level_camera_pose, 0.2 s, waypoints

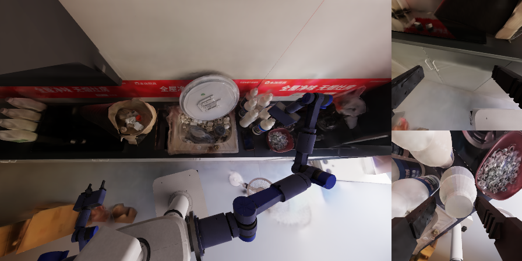R 526 807 318, 0 100 0, 70 0 -71, 48. L -675 935 -97, -21 53 82, 97 0 25, 82. Base. Head -28 47. Camera 1050, 0 96 29, 100 0 0
R631702330500600500570500429048 L331734226479553582597500525082 B500500500 E500500

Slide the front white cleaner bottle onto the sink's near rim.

R632702330500600500570500429005
